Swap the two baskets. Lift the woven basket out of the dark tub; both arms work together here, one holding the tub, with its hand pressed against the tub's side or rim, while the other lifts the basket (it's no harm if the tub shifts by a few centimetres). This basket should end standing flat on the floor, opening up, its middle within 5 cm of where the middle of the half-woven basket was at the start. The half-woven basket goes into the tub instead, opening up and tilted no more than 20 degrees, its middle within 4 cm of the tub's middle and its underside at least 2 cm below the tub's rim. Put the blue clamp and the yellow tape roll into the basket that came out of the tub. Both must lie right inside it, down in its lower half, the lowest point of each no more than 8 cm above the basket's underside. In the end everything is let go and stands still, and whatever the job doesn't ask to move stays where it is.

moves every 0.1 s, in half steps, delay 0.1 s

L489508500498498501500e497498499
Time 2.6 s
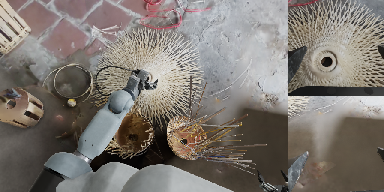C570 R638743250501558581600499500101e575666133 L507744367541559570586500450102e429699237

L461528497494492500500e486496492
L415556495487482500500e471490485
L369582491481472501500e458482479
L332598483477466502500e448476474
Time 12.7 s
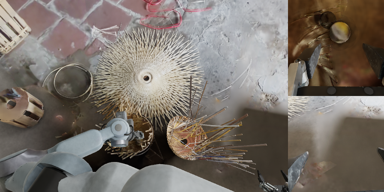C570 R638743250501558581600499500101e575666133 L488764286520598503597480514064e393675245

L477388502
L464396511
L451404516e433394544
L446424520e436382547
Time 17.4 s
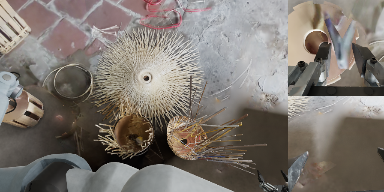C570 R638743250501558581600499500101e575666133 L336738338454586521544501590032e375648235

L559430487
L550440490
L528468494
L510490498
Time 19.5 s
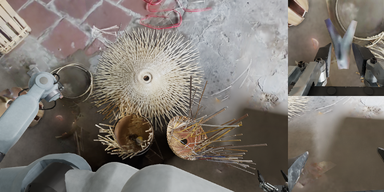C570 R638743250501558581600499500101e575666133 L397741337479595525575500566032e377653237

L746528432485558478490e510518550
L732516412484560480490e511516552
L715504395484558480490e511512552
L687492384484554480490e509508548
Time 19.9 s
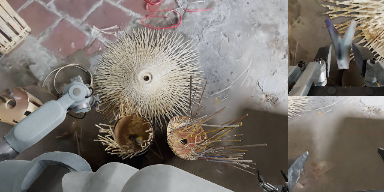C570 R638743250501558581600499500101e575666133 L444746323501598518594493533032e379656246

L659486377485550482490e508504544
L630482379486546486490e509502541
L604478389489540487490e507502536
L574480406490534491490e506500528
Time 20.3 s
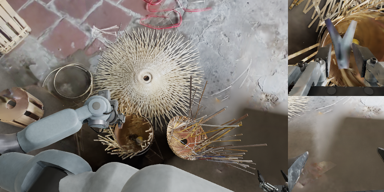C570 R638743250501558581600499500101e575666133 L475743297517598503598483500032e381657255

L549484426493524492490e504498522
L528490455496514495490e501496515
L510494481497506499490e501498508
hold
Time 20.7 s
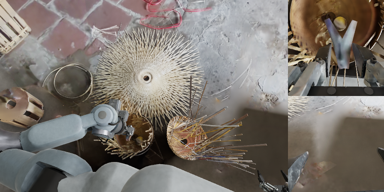C570 R638743250501558581600499500101e575666133 L482741287521598498597479489032e382657258

hold
hold
hold
R480498514499506503460 L504524499
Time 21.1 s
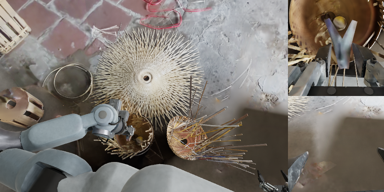C570 R638743250501558581600499500101e574667133 L482740287521598498597479489032e382658258

R459498528498514507460 L510546498
R440494539497514510460 L513560495e515522505
R441494541497514510462 L513562495e513518512
R441490543498514507474 L508564497
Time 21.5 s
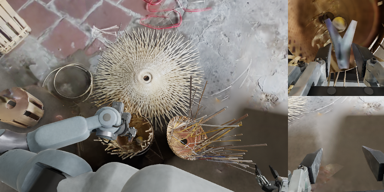C570 R632743255506560579599503490056e568668133 L484749287521598498597479489032e384662258

R441492543498514507485 L511562496
R442490545499514509500 L511562496
R442490545499516509500 L512562498e520524508
R442490545499516509500 L512564498500500500490e519520512
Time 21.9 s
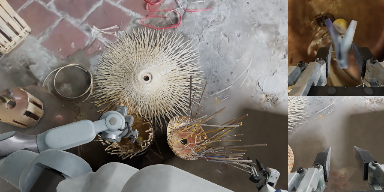C570 R621743262511563577597509478036e560672134 L487761286521598498597479489032e388667257

R440488546499514509500e474512510 L510564498
R445488546499514509500e486508507 L511562496
R439490544498514507500 L511562496
R439490544499514509500 L510552498
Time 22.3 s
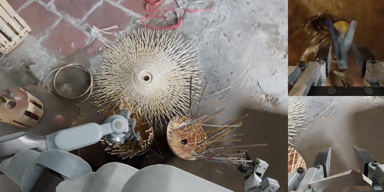C570 R610742270518566573593514465036e553676138 L490774286521598498597479488032e392672258

R439490544500514511500e481518518 L508542497e516512515
R443490542499516509500e489516517 L506532500e512506521
R438494540498516507500 L502528499
R434492541499516509500 L500520500501502502519
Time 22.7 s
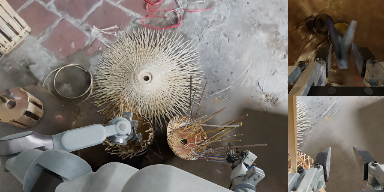C570 R601742277522568570588518455036e548679141 L491780286521598498597479489032e395675260

R435492539498516511500e467522531 L503510501501500502519
R437490538500518511500e476518528 L503504501500500500517
R436492534499516509500 L503502501500500500506e499494515
R433494533498516511500 L494472500e486478520
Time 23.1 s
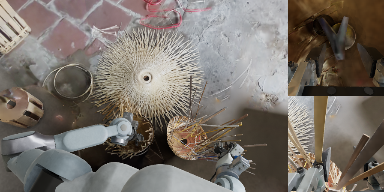C570 R589741283526571565580522444036e540684148 L491782286521598498597479488049e395675260

R436494530498518511500 L486442503
R459492522501512508500e513512512 L493452505
R464494518499494503500e547510495 L497450503
R469498514496484495500 L487440500
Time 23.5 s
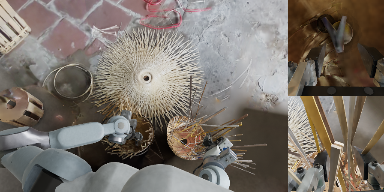C570 R578741287527575561573525437036e536686153 L489773285520598497597480488049e391669263

R459496517496482495500 L488424507
R472498510497488499500e552508498 L493448505
R473498508497488499500e568508498 L494448502
R469498509496482495500 L487438500
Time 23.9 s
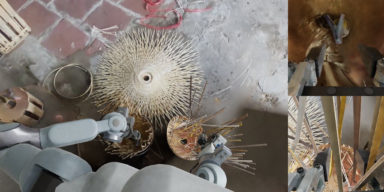C570 R573741289523576561579523443036e544688153 L487763286520598497597480488049e387663265

R456496514496480495500 L488426507
R472496510497486497500e554508508 L493450505
R463498509497482497500e586508513 L486458520499492496500
R451498512495474493500 L474454533494484496500
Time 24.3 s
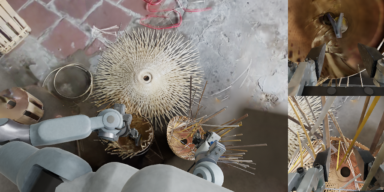C570 R566741290518577561585519452036e555689154 L484751286521598497597479489049e383656267

R459496511496480495500 L477464536499488498500
R458498507494478496500e593504534 L482486539497484497500
R446500505493470494500e621500549 L479500542490476495500
R436498507493464492500 L464504564490472497500
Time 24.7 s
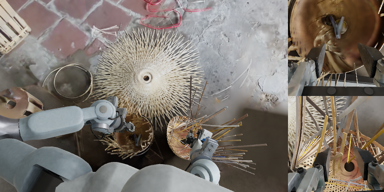C570 R557741291510580560593514465036e572690159 L481746292524597495597476501049e380647269

R433498503493466492500 L464506564490472497500
R435500503493466492500 L464506564492472496500
R434502499491464493500e601486599 L463506563492472496500
R437502502493464492500e593482613 L463506563490472497500
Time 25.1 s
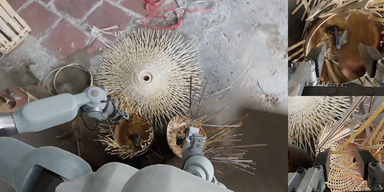C570 R542742291498584555599508490036e594689176 L474747305529595492593473524049e378642270

R438500506495464491500 L463508563490470495500
R437504504492464490500 L470520556490470495500
R440506505492466490500e553474632 L472534545490470497500
R445506512495468491500e539472628 L489550521490474497500
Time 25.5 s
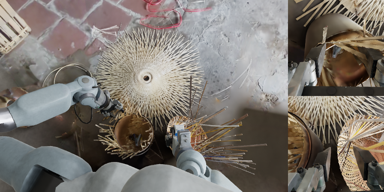C570 R530743290490587549599505511036e606686195 L469749313534594491587473542049e378641270

R445506514495472493500 L496560508492478496500
R450508514495478493500 L502560493492482496500
R458510513496482495500e497484584 L498552490493486498500e511550472
R466508512499486496500e499482573 L500542494495488498500e512548470
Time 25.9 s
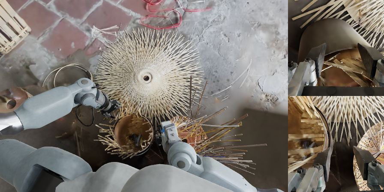C570 R518744292485589543595502530036e609682216 L468761314537592491579474556049e380649267

R483506511499492496500 L499524498497492499500
R484506508499494498500 L498518501
R486506507499494498500e503480548 L504518499
R483506506497494499500e506472557 L505518496
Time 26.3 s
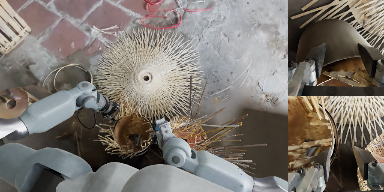C570 R513745294484590541594501535036e608680226 L469765314538592491577474559049e382655264

R489502510499494496500 L503516497e508526480
R490504508 L502514499e509528478
R489504504499496498500e501474544 L503514497
R489506504499494498500e505464554 L501514497
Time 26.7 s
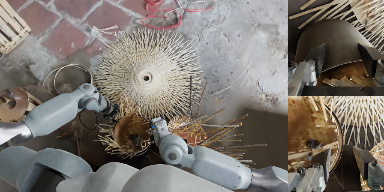C570 R511746294483591539593501537036e608677233 L470768313538592491577474559049e383659261

R493502509501494497500 L501512497
R497502503 L499508498
Re502490512 L499504498e503510490
Re502490512 Le503508490
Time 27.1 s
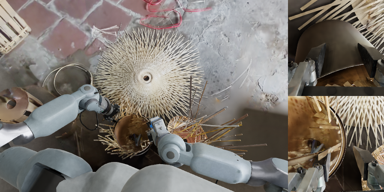C570 R510746295483591539592500540036e609673239 L470769312538592491577474559049e384660261

hold
hold
hold
R496522508 L502500499499496498500
R495542515 L504500499
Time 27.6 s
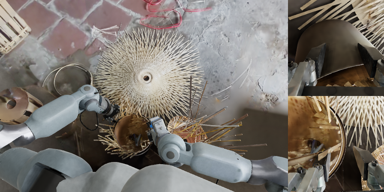C570 R510747296483590539592500540036e609672240 L470769312538592491576474559049e384661260

R497550516e492486531 L505500496
R499546513e493476539 L505500496
R504532516 L507498495e505514483
R504526511 L507498495e506516481
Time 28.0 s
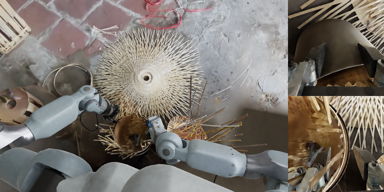C570 R508755299483591539592501540036e607670245 L470769312538592491576474560049e384661259

R500516506500500500464e497480527 L509498495
R499508503500500500464e498474530 L508498493
R504502505501500497475 L508498493
R503502501499500498494 L508498493
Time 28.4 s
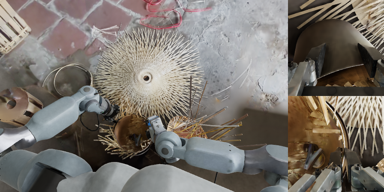C570 R508757300483591539592500540004e606668249 L470769312538592492575474560049e385663257

R504502500 L509498490
R504502500e501480521 L509498490e505514483
R504488499498500505500e516468515 L509498490e506516483
R505474496496500512498 L509498490
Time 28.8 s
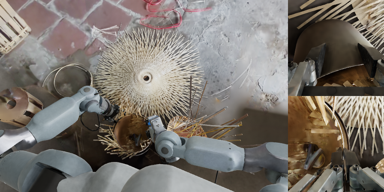C570 R508757300482591538592502540003e607665251 L470769312538592492575474560049e385664256

R504450499497500510498 L507500491
R499428503 L506500493
R489414506 L505500492
R493416505e513454525 L505500492
